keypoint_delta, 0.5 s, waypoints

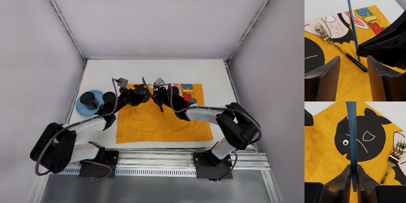R 0 722 443, -70 32 64, 68 2 74, 7. L -69 676 426, 68 12 72, 68 -44 -58, 39. Camera 850, 0 87 49, 100 0 0

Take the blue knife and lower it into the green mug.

R495484501499478507488477497 L526484529496476505490478511
